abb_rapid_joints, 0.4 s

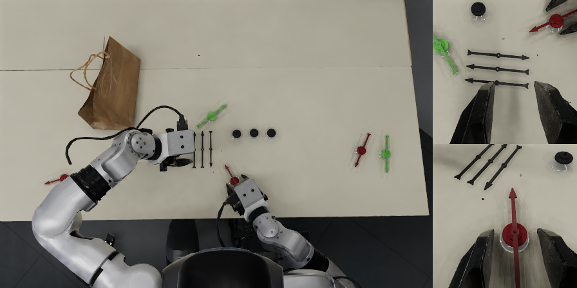R joints 4 -33 36 -46 36 45 -27, 202 -42 15, 70 40 -59, 49 -87 -1, 37. L joints -78 69 -74 -10 -52 31 -46, 269 72 83, 3 -59 -81, -100 -9 3, 33. Camera 149 7 860, 18 0 -98, -2 -100 0
T_ROB_R: MoveAbsJ [4.2,-33.4,36.0,-46.3,36.0,45.1,-26.8], vmax, fine, tool0;
T_ROB_R: g_MoveTo 37.0;
T_ROB_L: MoveAbsJ [-78.0,69.4,-73.8,-10.2,-51.6,31.0,-46.3], vmax, fine, tool0;
T_ROB_L: g_MoveTo 33.4;

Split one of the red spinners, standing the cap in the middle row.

T_ROB_R: MoveAbsJ [4.0,-33.1,37.0,-44.3,34.6,43.3,-26.0], vmax, fine, tool0;
T_ROB_R: g_MoveTo 38.2;
T_ROB_L: MoveAbsJ [-78.3,69.3,-73.8,-10.8,-51.6,31.3,-46.1], vmax, fine, tool0;
T_ROB_L: g_MoveTo 34.2;
